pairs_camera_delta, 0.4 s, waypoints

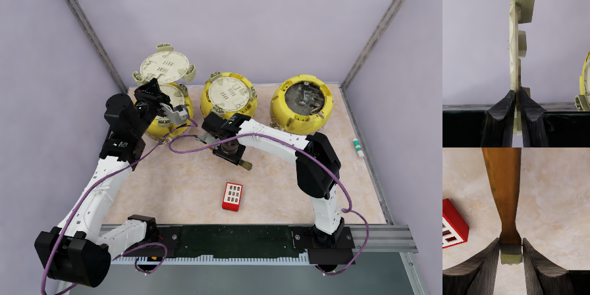R 58 47 845, -2 33 94, 45 -84 31, 24. L -200 -199 669, 38 -80 47, 3 51 86, 4. Camera 852, -4 -50 -87

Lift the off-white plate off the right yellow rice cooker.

R: position x=+6 y=+27 z=+30 rotation rx=-10.3 ry=+5.4 rz=-4.0 grip=-24 | L: position x=-1 y=+0 z=+0 rotation rx=+0.0 ry=-0.2 rz=-0.1 grip=-4
